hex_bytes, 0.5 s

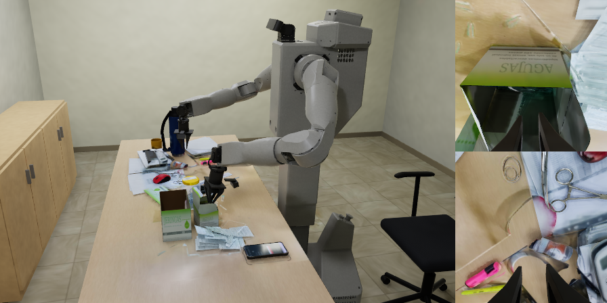R -241 745 2126, 0 100 0, -100 0 4, 22. L -70 784 1536, -20 98 -2, 35 5 -94, 15. Camera 904, 0 34 94, 100 0 0

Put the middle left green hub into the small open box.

800800800800800800C028C86225FE7F2867844D62
